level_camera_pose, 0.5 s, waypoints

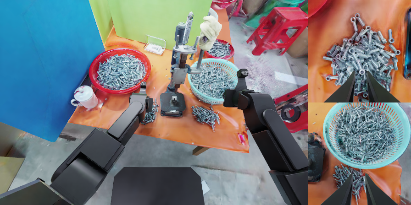R 313 495 319, 0 76 65, 100 0 0, 20. L -56 629 332, 1 95 32, 100 2 -9, 19. Base. Camera 674, 0 87 50, 100 0 0
R578624330500576565600500500020 L486657333501595532600502491019 B500500500

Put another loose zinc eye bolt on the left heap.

L488656332503596529599501489037
